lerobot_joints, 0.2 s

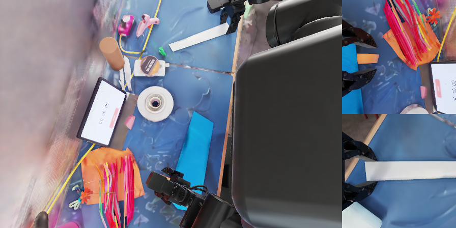R joints 39 -46 -23 -69 10 13 53, 65 -657 12, 1 1 -100, 54 -84 0, 55. L joints 37 0 -21 -127 -10 58 5, 218 78 43, 45 -12 -89, -25 -97 0, 58. Camera 187 43 925, 5 -25 -97, -98 -20 0
{"right_j1.pos": 38.8, "right_j2.pos": -45.9, "right_j3.pos": -23.3, "right_j4.pos": -68.9, "right_j5.pos": 9.9, "right_j6.pos": 12.6, "right_j7.pos": 53.3, "right_grip.pos": 54, "left_j1.pos": 36.7, "left_j2.pos": 0.4, "left_j3.pos": -21.2, "left_j4.pos": -127.3, "left_j5.pos": -9.7, "left_j6.pos": 58.1, "left_j7.pos": 5.5, "left_grip.pos": 56}

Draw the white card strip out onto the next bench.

{"right_j1.pos": 38.8, "right_j2.pos": -45.9, "right_j3.pos": -23.3, "right_j4.pos": -68.9, "right_j5.pos": 9.9, "right_j6.pos": 12.6, "right_j7.pos": 53.3, "right_grip.pos": 67, "left_j1.pos": 36.7, "left_j2.pos": 0.4, "left_j3.pos": -21.2, "left_j4.pos": -127.3, "left_j5.pos": -9.7, "left_j6.pos": 58.1, "left_j7.pos": 5.5, "left_grip.pos": 44}
